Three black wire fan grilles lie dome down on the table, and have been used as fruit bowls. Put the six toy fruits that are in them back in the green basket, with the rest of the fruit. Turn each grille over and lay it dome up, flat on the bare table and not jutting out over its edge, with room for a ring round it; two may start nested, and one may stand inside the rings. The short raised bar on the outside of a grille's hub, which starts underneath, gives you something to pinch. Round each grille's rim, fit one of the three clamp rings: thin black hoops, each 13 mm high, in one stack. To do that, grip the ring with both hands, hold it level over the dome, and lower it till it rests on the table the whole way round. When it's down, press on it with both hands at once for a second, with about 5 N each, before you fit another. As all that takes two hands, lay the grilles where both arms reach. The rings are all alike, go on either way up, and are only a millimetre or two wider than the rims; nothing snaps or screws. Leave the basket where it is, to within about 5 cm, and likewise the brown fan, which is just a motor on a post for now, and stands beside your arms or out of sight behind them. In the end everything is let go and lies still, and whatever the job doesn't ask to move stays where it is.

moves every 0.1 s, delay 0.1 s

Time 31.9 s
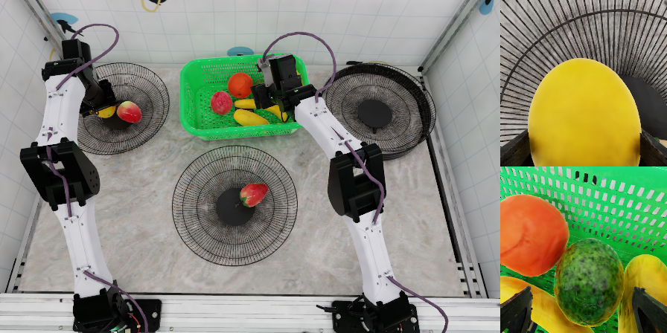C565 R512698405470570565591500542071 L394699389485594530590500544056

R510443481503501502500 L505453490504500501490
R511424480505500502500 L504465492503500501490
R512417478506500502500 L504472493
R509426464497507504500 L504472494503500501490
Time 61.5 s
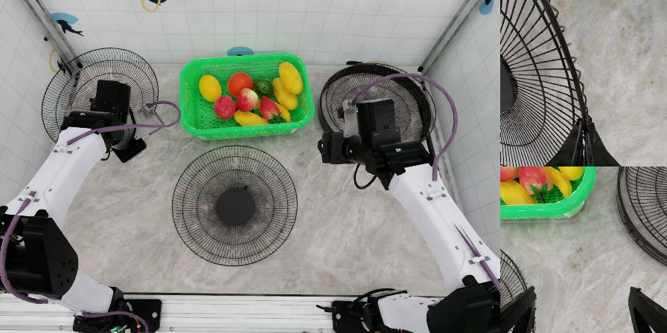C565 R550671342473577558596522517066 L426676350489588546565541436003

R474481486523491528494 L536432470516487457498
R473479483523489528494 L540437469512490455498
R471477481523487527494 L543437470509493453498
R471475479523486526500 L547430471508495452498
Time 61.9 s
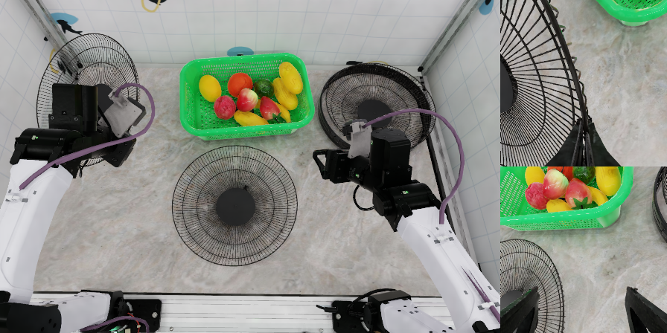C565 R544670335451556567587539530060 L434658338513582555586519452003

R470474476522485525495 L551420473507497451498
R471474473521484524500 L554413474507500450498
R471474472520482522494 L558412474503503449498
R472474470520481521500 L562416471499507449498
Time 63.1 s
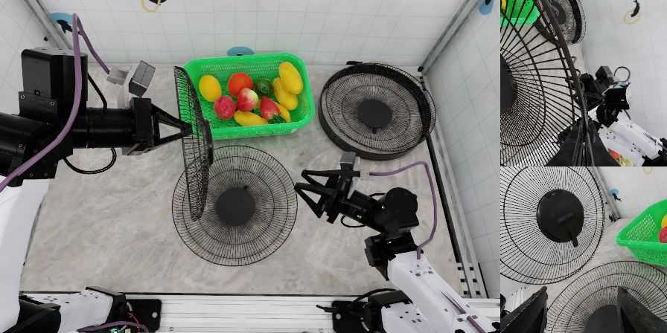C565 R526658314408497540534548581049 L482614318587544519547413485003

R489494473506478504500 L554464494478522474498
R491496477504481502500 L544466494483521477498
R495496482503487501500 L528468492492517481498
R497497488502492501500 L517470490498514484498
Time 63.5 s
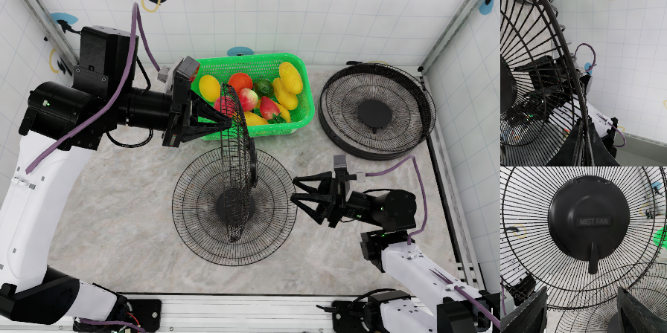C565 R523657307403493521516544588049 L495612320594534501534406505003

R499498494500496501500 L511473489502512486498
R499500497 L509475489504511488498
R499502499 L509476489505511488498
R500502499 L509477489505511488498
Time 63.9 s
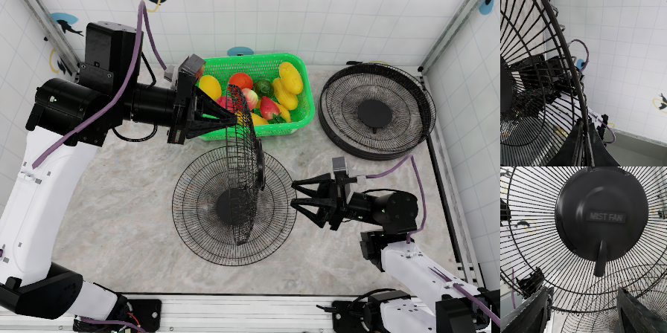C565 R523656306402492518513543590049 L496610320595532500532405507003

R500502500 L508479489505511489498
L506483490504510491498
R500502500 L504487492503508493498
L502491494502506495498
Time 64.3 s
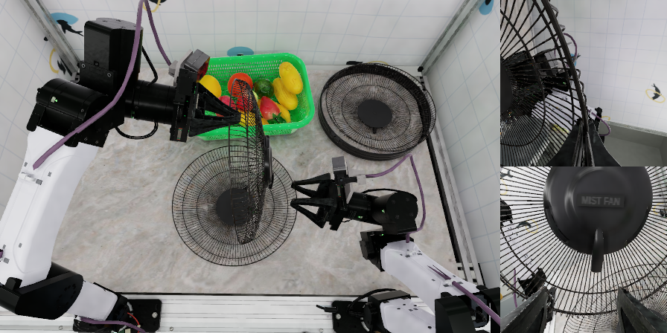C565 R523656306402492517512544589049 L498606318597526495526403502003

L502495496501504497498
L501499498
hold
hold
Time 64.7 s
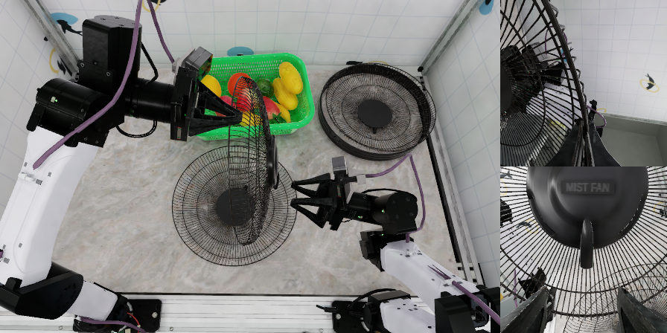C565 R523656306402492517512544589049 L498604317597522492522403500003

L500502501
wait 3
R493499504500499498500
R486495509499498497500
R481494511499498497500
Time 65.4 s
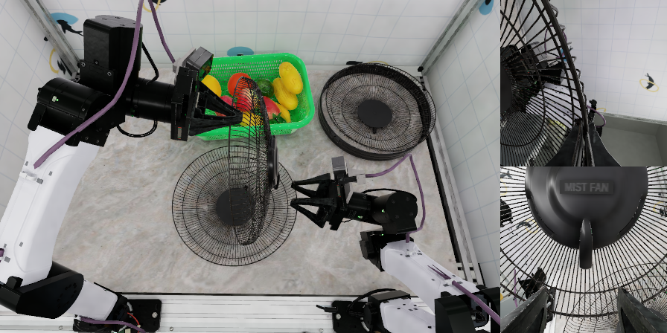C565 R522656306402493517512545588049 L498604317597522492522403500003

R478494510
R479499509
R481500509
R487497509501503499500
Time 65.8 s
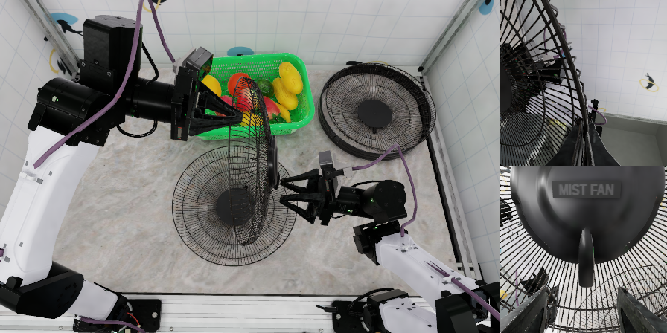C565 R516655307401494514509546588049 L498604317597522492522403500003

R492495508502503499500
R495495507502502499500
R496495505503501500500
R496494504503501500500
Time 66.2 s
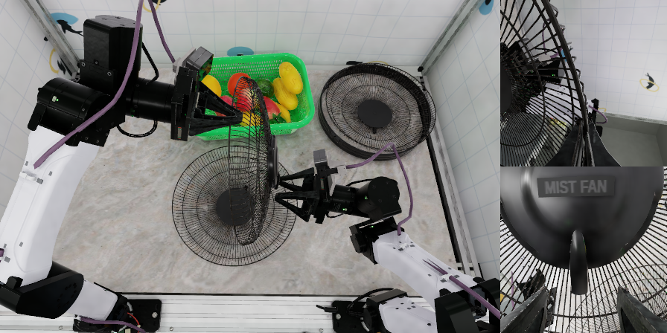C565 R515656309401495515511547588049 L498604317597522492522403499003

R496494503503501500500
R497494503503501500460
R498496502502501500460
R499498501501500500471
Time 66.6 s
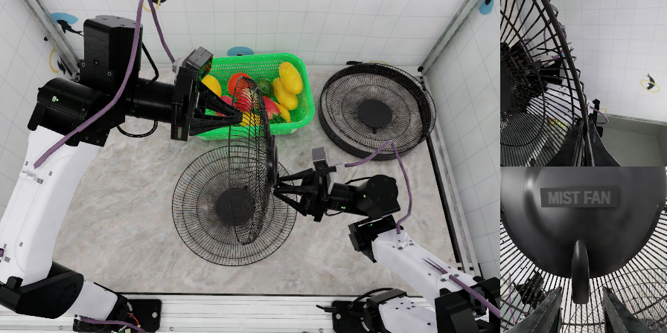C565 R514654309401495516512545589012 L498605318597523492523403499003

R500499500500500500489
R500499500500500500489
R500499500500500500489
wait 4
L500500500499500500534
L500500500499500500534
